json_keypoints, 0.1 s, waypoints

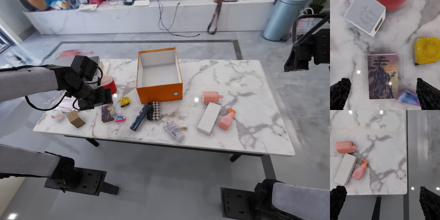R 279 -360 307, 46 -2 -89, -2 -100 1, 94. L 298 295 76, 33 10 -94, 36 -93 2, 85. Camera -41 -76 552, 56 15 -81, 14 -99 -8
{"right": {"points": [223.7, -358.1, 413.5, 280.0, -303.1, 306.5, 277.5, -417.0, 307.3]}, "left": {"points": [258.8, 283.2, 188.8, 316.6, 246.2, 77.2, 279.1, 344.4, 74.8]}}

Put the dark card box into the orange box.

{"left": {"points": [260.9, 281.3, 174.1, 319.6, 247.8, 61.9, 280.2, 345.5, 61.5]}}
